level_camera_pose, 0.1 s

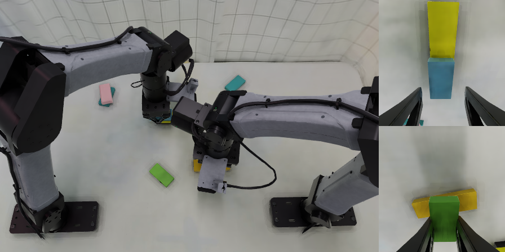R 71 664 219, 1 100 0, -99 1 15, 30. L -75 656 354, -2 100 -1, 5 -1 -100, 55. Camera 716, 1 90 43, 100 -1 0
R518666305501600500401501515030 L481664339498600499505499400055

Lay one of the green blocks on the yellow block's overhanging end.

R515659309498600501405497530000 L476657342501600502526502403055
